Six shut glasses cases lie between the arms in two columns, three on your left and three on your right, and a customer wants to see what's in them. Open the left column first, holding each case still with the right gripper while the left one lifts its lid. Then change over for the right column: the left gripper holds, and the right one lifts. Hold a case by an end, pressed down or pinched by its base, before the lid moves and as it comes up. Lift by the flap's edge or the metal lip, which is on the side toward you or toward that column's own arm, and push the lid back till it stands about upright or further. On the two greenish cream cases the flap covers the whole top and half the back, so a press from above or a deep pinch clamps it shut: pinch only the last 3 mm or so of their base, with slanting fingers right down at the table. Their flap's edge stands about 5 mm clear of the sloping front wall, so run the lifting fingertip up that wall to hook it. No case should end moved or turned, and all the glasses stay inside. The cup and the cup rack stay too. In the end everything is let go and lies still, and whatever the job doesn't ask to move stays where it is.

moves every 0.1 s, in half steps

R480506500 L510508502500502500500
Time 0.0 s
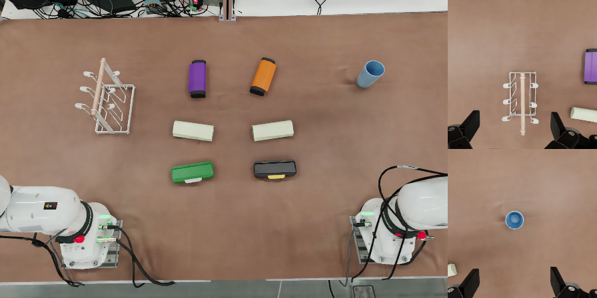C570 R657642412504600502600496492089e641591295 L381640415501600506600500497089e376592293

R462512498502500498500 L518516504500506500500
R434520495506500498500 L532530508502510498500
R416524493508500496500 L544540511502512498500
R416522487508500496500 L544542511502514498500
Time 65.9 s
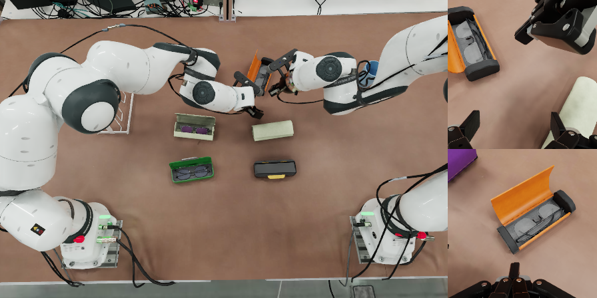C570 R549736398475587543582496557000e623604318 L530744382552580531564488424089e418628327

R545474411504528502500 L469486450496524504500
R547478407504528500500 L471490448496524504500
R547478405504528500500 L471492446498524506500
R547480401506528502500 L473496444498524506500
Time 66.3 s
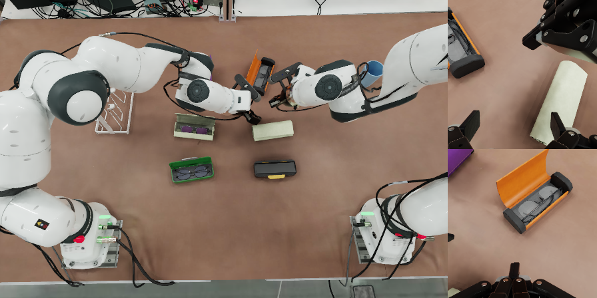C570 R550736385479587545588497547000e622599310 L529744375555580523553488416089e412627330

R547482397508528502500 L475500444500522508500
R543482420508524502500 L475502456500516508500
R541484420508522504500 L476508460502514510500
R539488418508522504500 L478510460502516512500
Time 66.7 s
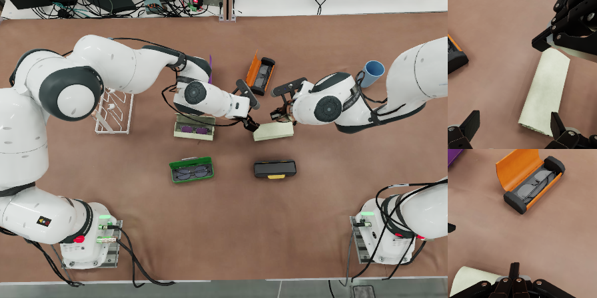C570 R552737373484586548593497537000e622596302 L528744369556581518543490410089e409626331

R537490428508520504500 L480510466502512510500
R535498422510520504500 L482514464502514510500e492490498
R533502418512522506500 L482522466504514510500
R531502428510520506500 L484522470504512510500
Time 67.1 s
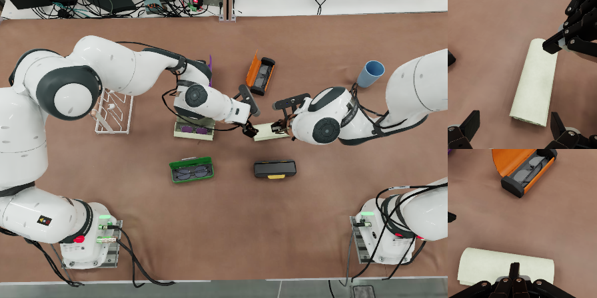C570 R553740361488585551596497528000e621594298 L528745364555582515535494406089e409626331

R529508438510518506500 L488524472504512510500
R529510452510516506500 L490524478504510510500
R526512462510514506500 L492526482504510510500
R524512468510512506500 L492524484502508508500
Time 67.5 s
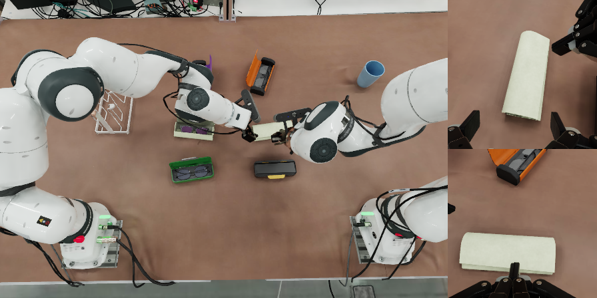C570 R555743354491583554598497521000e619594296 L528748361554583514529497404089e410627331

R520512474508510506500 L494522486502506506500
R518514484506508506500 L494520490502504506500
R516518490504508506500 L494518494502504506500
R516520494502506504500 L494518498502504506500
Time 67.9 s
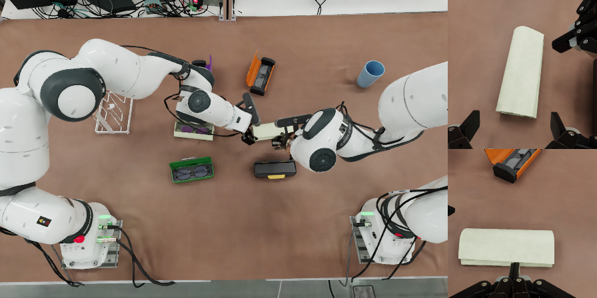C570 R555745351492582557598497518000e618594295 L528749359553584513525498403089e410627331

R514524496502506504500 L496518500502504506500
R512526496502506504500 L498516500
R508524496502506506500 L500514500
R504518498502504506500 L500512502
